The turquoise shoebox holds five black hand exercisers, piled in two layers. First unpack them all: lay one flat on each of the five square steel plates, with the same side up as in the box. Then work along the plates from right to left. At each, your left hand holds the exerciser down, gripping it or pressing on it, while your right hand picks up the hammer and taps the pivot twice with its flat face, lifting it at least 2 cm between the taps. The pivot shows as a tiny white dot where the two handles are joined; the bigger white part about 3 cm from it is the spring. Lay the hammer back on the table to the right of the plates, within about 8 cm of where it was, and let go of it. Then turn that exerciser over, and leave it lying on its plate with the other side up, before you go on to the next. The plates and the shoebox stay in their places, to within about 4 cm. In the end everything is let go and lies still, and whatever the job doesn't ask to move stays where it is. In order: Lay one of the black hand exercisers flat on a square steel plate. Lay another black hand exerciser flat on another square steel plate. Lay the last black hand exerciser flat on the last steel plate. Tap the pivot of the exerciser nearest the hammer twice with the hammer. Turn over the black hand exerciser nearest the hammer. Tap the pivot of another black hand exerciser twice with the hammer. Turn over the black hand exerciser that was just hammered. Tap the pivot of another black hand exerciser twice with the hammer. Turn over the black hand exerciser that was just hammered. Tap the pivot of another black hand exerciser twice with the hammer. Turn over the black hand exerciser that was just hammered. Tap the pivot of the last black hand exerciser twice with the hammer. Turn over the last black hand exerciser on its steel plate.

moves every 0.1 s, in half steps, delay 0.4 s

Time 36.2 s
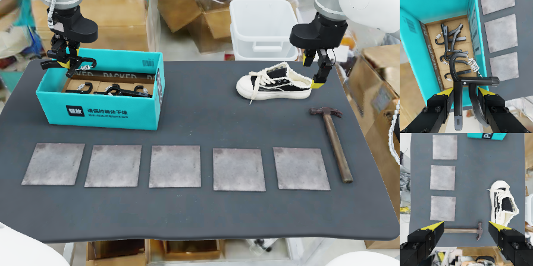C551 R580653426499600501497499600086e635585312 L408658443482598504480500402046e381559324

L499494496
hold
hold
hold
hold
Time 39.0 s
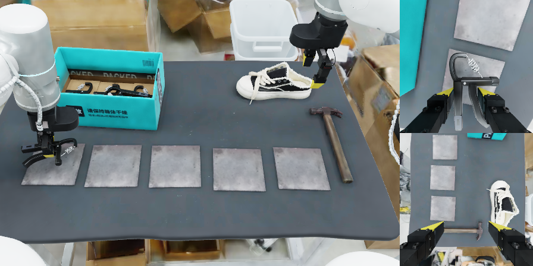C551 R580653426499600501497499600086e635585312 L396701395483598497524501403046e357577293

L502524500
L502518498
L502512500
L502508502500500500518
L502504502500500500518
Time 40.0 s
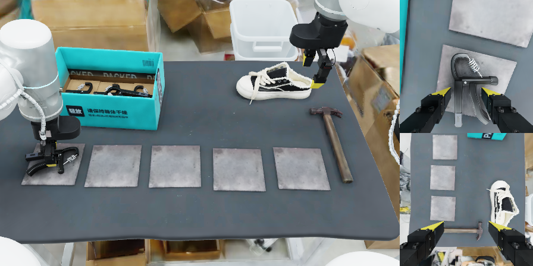C551 R580653426499600501497499600086e635585312 L395709395483598496524501403060e357581294

L502478500
L502456502
L513422524501510496500
L526402541502518492500
L534394557502522490500
L535394561503524488500
L536396566505522489500
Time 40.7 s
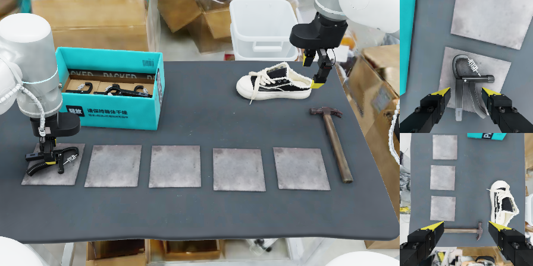C551 R580653426499600501497499600086e635585312 L396704395483598496522499403061e357579295

L538398566504522491500
L539398564502524490500
L541398565503524488500
L540396567505522489500
L538396566502522490500
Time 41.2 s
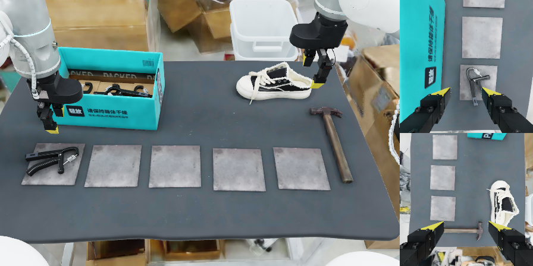C551 R580653426499600501497499600086e635585312 L404681407492600498502498400061e360573297

L541396565502524490500
L542396567505522489500
L527434543504512493500
L509472523
hold
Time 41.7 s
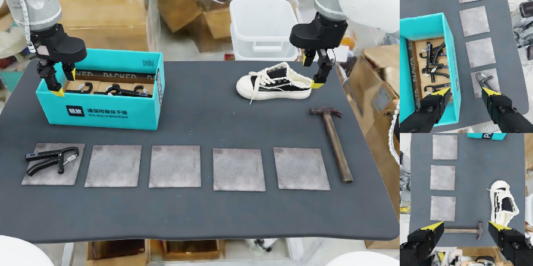C551 R580653426499600501497499600086e635585312 L413660418500600498482499402061e364569304

hold
hold
hold
L508514508e506502512
L531552534497500495500e521510544
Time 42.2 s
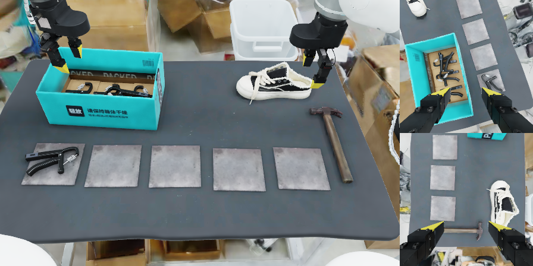C551 R580653426499600501497499600086e635585312 L418647427505600500472502404061e368567311

L561606563494500492500e542524584
L577656583493500496500e566536616
L584686589492502500500e585546628
L583690585495502505500e598550627
L568674577498500510500e602546612
L554638562500502510500e589538586
L530590538500502508500e561526555
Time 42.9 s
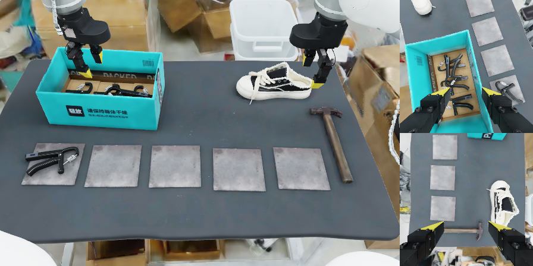C551 R580653426499600501497499600086e635585312 L429665441510599500473502404061e376571325

L511542515e528512523
L499514504
L497502503
hold
hold
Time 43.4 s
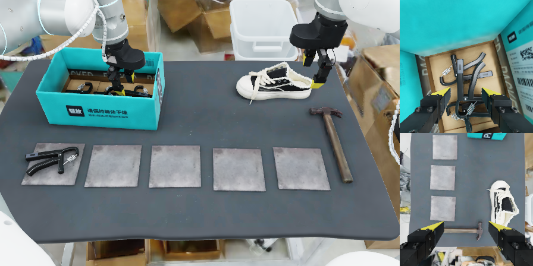C551 R580653426499600501497499600086e635585312 L443696456505600500472501404061e394579346

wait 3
L500512500502500498500
L500524500503498497500
L497530493501498496500
L493532494
L495532495
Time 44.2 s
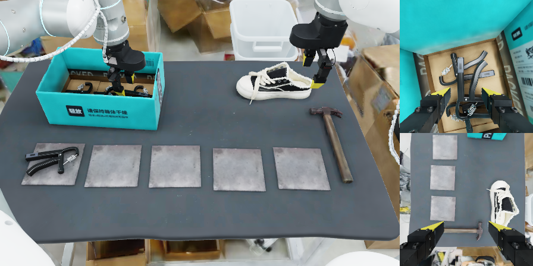C551 R580653426499600501497499600086e635585312 L443697457505600500472501404061e395580346

L497526497
L498518498
L498512500
L498506500500500500460
L498502500500500500460
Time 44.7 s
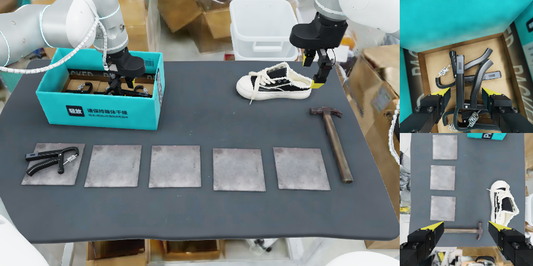C551 R580653426499600501497499600086e635585312 L443703457508600502473503404061e394584346

L500500500500502500460
L500500500500502500460
L500500500500500500460
L500500500500500500460
L500476500
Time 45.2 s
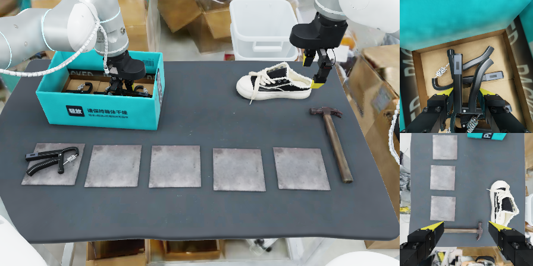C551 R580653426499600501497499600086e635585312 L443705457507600501473503404046e394585346

L498454500
L495412505
L492386506
L494368509
L494366507504502499490
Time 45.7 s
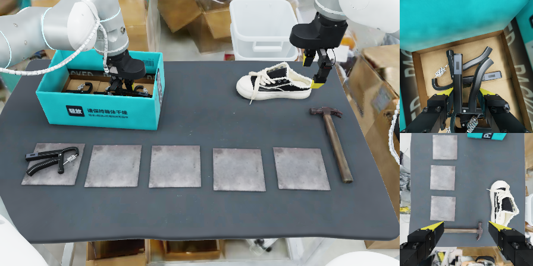C551 R580653426499600501497499600086e635585312 L443703457507600501472503404046e394583346

L496378491504518499490
L500388475504532499490
L500416463502536498490
L503434460504538499490
L502452455502538500490
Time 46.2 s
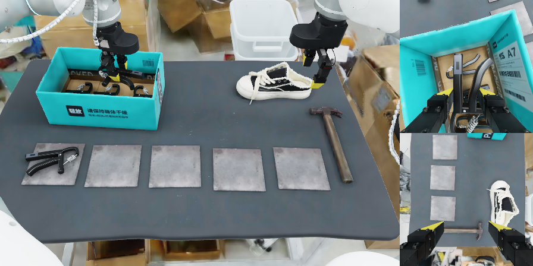C551 R580653426499600501497499600086e635585312 L440681456506600500472502404046e393572342

L503458453502538500490
L502458455502538500490
L503460453502538500490
L502460455503538503490
L503460453503538503490
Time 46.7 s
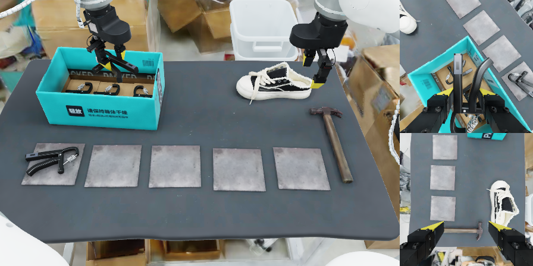C551 R580653426499600501497499600086e635585312 L440663448507600500443504418046e387564334

L503460453502538500490
L503458453502538500490
L502460455502538500490
L504460456502538500490
L502460455502538502490
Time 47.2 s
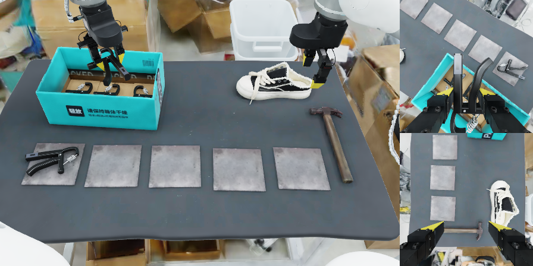C551 R580653426499600501497499600086e635585312 L441654436505600499416504446046e382559325

L502460455503538503490
L502460455504538501490
L503460453502538500490
L503460453502538500490
L502460455504538501490
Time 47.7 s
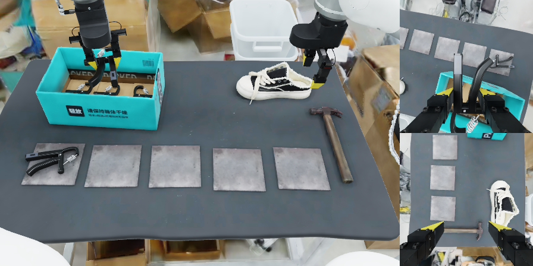C551 R580653426499600501497499600086e635585312 L442646425504600498402504479046e378556318

L502472472504522501490
L500486490
L498496498
hold
hold
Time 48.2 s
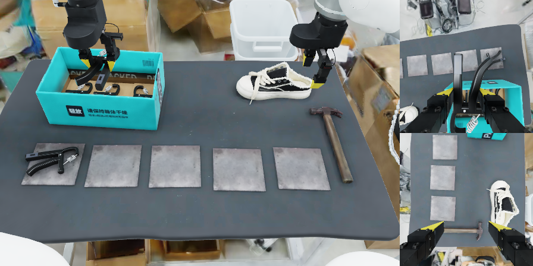C551 R580653426499600501497499600086e635585312 L442639415503600498401503511046e374555311

L491530494500506502490e494510499
L472610479499522506490e474542498
L465706449496542507490e454584496
L481774403490560508490e444612493
L500688412488540506490e468572497
L530674396489542502490e474572496
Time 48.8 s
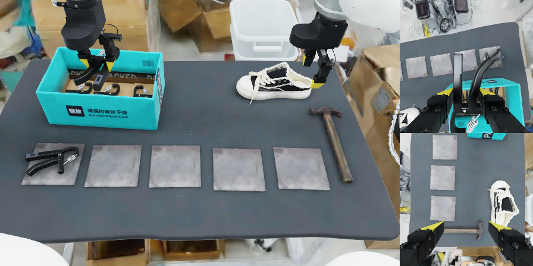C551 R580653426499600501497499600086e635585312 L441641415502600501401502517046e372557309

L546664406498554498490e473582494
L545650391492544498490e479572493
L530572431492520498490e492530498
L511518478
hold
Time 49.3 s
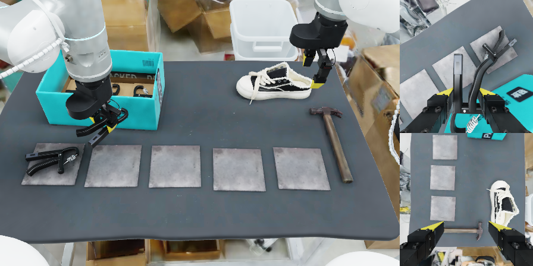C551 R580653426499600501497499600086e635585312 L439687401497600500417498556046e363575307

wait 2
L500512498
L498524498
L495532495
L497534497
L498534500
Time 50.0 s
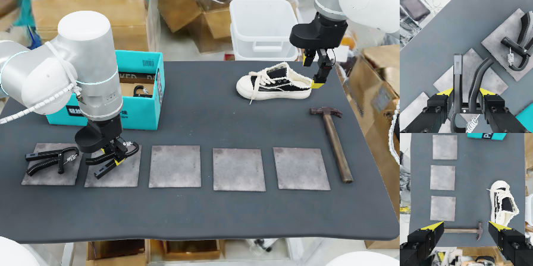C551 R580653426499600501497499600086e635585312 L444701390498600497425500567046e361584307

L498526500
L498516500
L498512502
L500508502500500500518
L500504502500500500518
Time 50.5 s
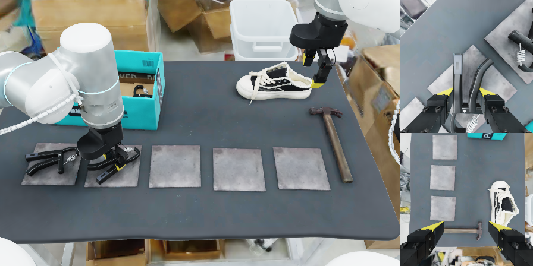C551 R580653426499600501497499600086e635585312 L444707389498600498426500567046e361587308

L500500502500500500514
hold
hold
hold
hold
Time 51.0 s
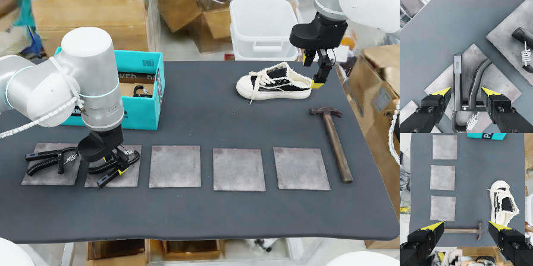C551 R580653426499600501497499600086e635585312 L444709389498600497426501567060e361588308

L498478502
L497456503
L488422526
L480402545
L471394563
L465396570
L465396572
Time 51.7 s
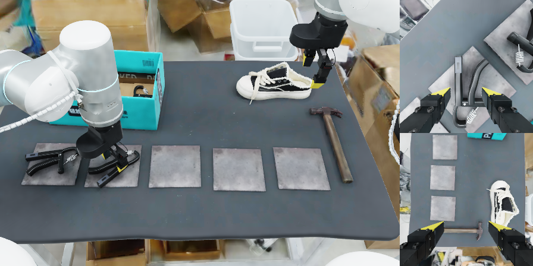C551 R580653426499600501497499600086e635585312 L443704389498600496426501567061e361585308

L465396574
L465396574
L467396572
L469396571
L469396571
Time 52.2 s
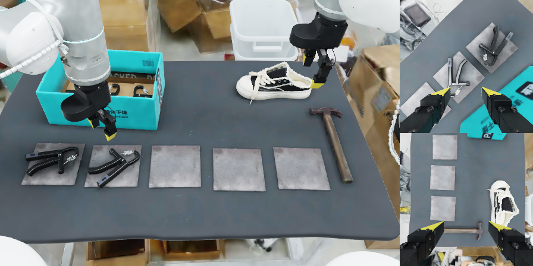C551 R580653426499600501497499600086e635585312 L437681401498600496427502568061e363576308

L469396571
L469396571
L483434547
L495472523
hold
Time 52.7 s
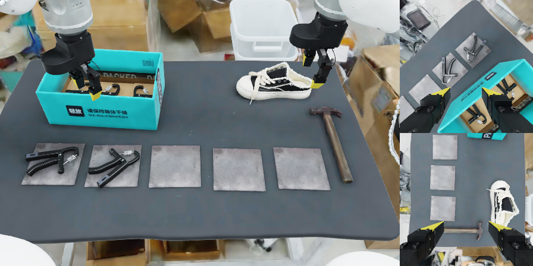C551 R580653426499600501497499600086e635585312 L430660415498600496426502568061e368568311

hold
L493516513500494500500e500508508
L473556545500476502500e505530530
L450612583501454504500e513560558
L431664603501440506500e524584582
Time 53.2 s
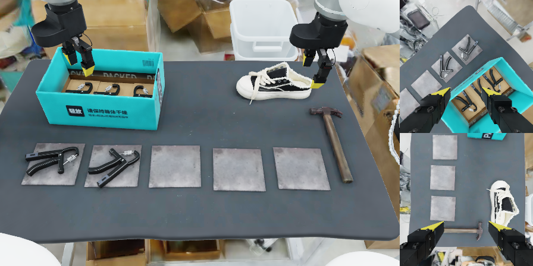C551 R580653426499600501497499600086e635585312 L426647424499600497426501567061e371564315

L424694606499436512500e540594593
L422696599500438518500e554592596
L433672587501446521500e561582590
L447632568504458519500e558564571
L467580544503474513500e541538544
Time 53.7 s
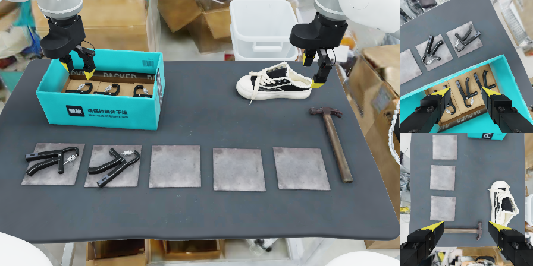C551 R580653426499600501497499600086e635585312 L418664438497600500410498543061e373573323

L486534517501490506500e520514521
L493508505
L496502501
hold
hold
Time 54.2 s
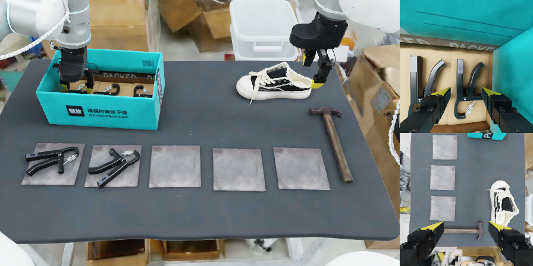C551 R580653426499600501497499600086e635585312 L403700457483599499401483501061e384591340

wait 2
L498512500502502498500
L498524500505504497500
L495532495503504495500
L492534492
L491532494
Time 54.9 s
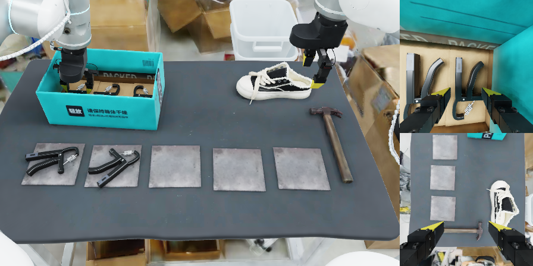C551 R580653426499600501497499600086e635585312 L402701458483599499401483500061e385591341

L495524495
L498516498
L500512500
L502508500500500500460
L500504500500500502460
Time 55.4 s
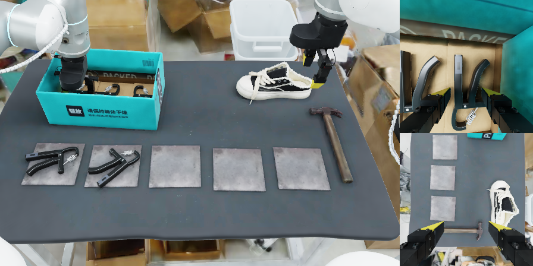C551 R580653426499600501497499600086e635585312 L402708458486599502401486502061e383595339

L500500500500502500460
L500500500500502500460
L500500500500500500460
L500500498500500500460
L500478498
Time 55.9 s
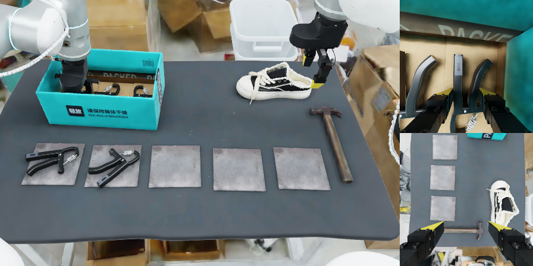C551 R580653426499600501497499600086e635585312 L402710458485599501401485502047e383597340

L500454500
L506416501
L510390502
L515378506
L517376506
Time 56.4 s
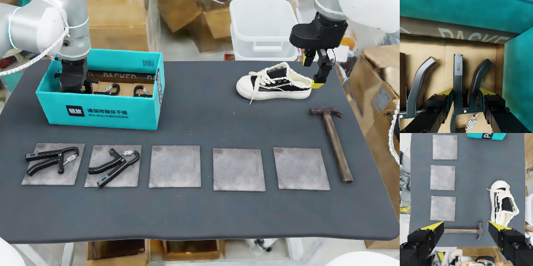C551 R580653426499600501497499600086e635585312 L401708457485599501401485502047e383595339

L523378499502504498490
L528378494502510498490
L544390477502522498490
L557402466502530498490
L564418453500536498490
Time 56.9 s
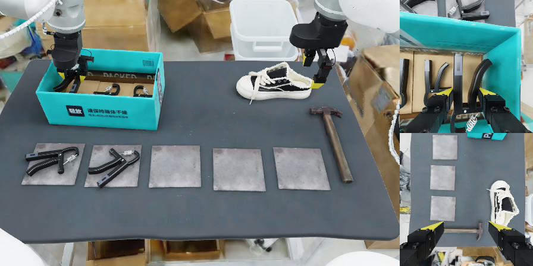C551 R580653426499600501497499600086e635585312 L403683456484599500401484503047e382582337

L567428450500538498490
L565432447500538498490
L566432445500538498490
L567430448500538498490
L565430447500540498490
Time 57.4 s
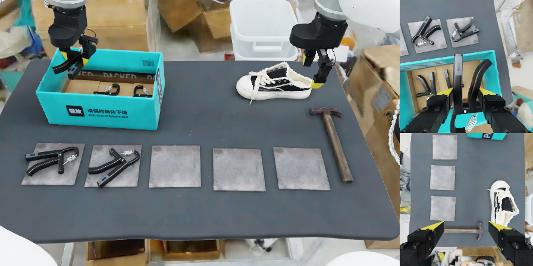C551 R580653426499600501497499600086e635585312 L413663450485599503404485522047e381571331

L565430449500540498490
L565432449500538498490
L565432449502538500490
L567430448502538500490
L567430448500538498490
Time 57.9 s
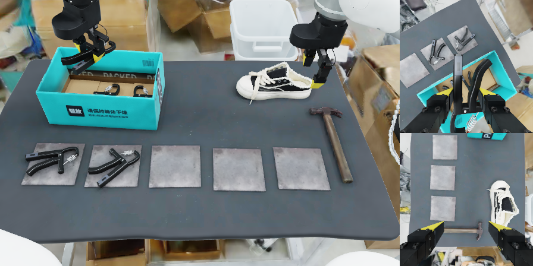C551 R580653426499600501497499600086e635585312 L430646436489599507418487556047e377564322

L567430450500538498490
L540454470502522498490
L517478489502508500490
L498496498
hold
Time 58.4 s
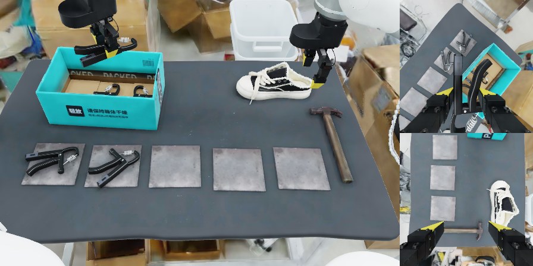C551 R580653426499600501497499600086e635585312 L446632424493599509441489580047e376560318

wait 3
L508508502e503498503
L530540505503498503490e511498513
L561588502503498505490e524496528
L592640484501504506490e539494544
L609680463500504508490e549496554
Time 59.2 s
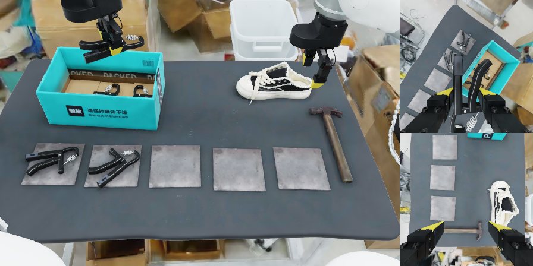C551 R580653426499600501497499600086e635585312 L450628421493599510447488584047e376558318

L610706433498504508490e554498558
L605716401493508505490e558500559
L590712377489508502490e559502557
L568694364489504502490e554506551
L548666361487504501490e547506544
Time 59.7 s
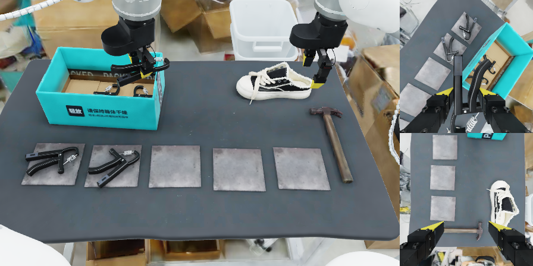C551 R580653426499600501497499600086e635585312 L468652422491598517444481581047e383557324

L533626376488504499490e538506533
L515580415490502500490e524504520
L502538455494502501490e510502509
L501512486
L501504496
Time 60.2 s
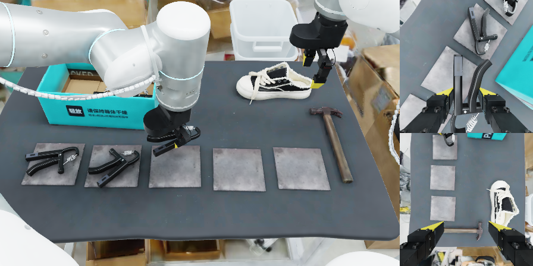C551 R580653426499600501497499600086e635585312 L487693398493599513445485582047e395557336

L501502496
L501502496
L503502497
L503502497
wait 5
L498512498
L498524498
L495530497
L496530499
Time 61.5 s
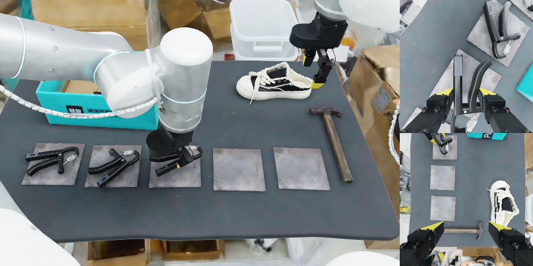C551 R580653426499600501497499600086e635585312 L488701390493599510446488583047e398557338

L498530502
L500524502
L500516502
L501510504
L501506504500500500516
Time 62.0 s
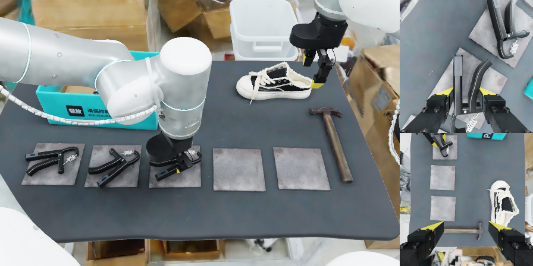C551 R580653426499600501497499600086e635585312 L488706389493599510446488583047e399559340

L499502504500500500516
L501500504502500500513
hold
hold
hold
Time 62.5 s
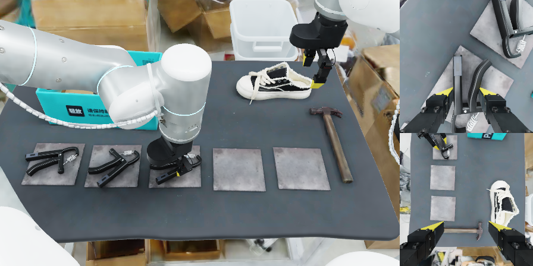C551 R580653426499600501497499600086e635585312 L488709389493599509446488583054e401560342

hold
L500478502
L497458503
L485426519500492498500
L472406535500486498500
L460398550501480496500
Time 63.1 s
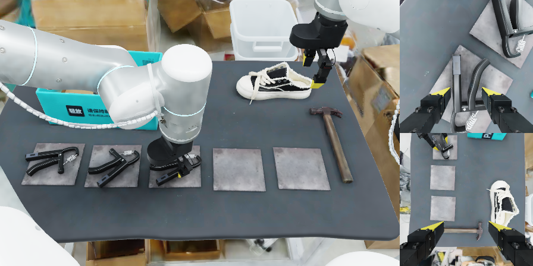C551 R580653426499600501497499600086e635585312 L488709389493599510446488583061e401560342

L456400558501478496500
L453402561502478498500
L455400562503478497500
L456400560503480497500
L451400561502478498500
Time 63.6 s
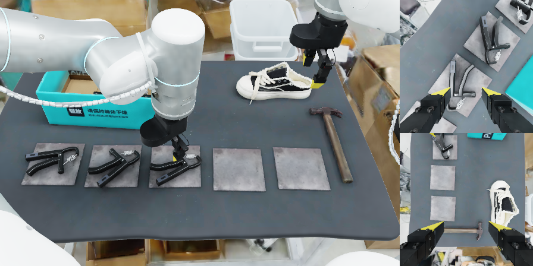C551 R580653426499600501497499600086e635585312 L483692393493600507439490578061e394554333

L451400561502478498500
L453400561503478497500
L470436542503486497500
L484470523502494498500
L496496501
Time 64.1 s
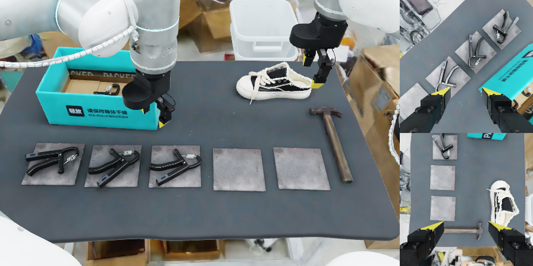C551 R580653426499600501497499600086e635585312 L473672404493600504427492568061e390548325

hold
hold
L491500512502498500500e497506503
L474508543503490497500e485528513
L448524582502478492500e473562527
